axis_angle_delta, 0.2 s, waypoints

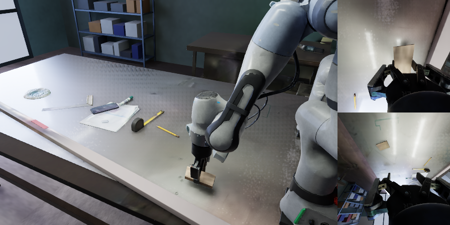R 353 -344 407, 47 1 -88, 1 100 2, 88. L 364 347 49, 0 2 -100, -4 100 2, 60. Camera 119 1011 728, 43 -75 -49, -87 -50 0

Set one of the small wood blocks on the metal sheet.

left position: 1.3 -0.1 -2.1; rotation: -0.97 -0.23 0.08 1.0; gripper: 2.0
